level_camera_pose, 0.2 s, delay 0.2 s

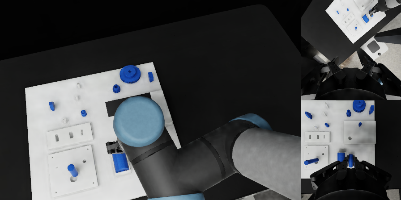R -31 683 274, -6 97 24, 97 0 25, 14. L -285 433 96, -2 100 0, 90 2 -44, 85. Camera 757, 1 86 51, 100 -1 0
R492671318494597524597500525014 L429608274498600500590502456085

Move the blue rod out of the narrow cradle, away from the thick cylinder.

R498673321497598518596499526000
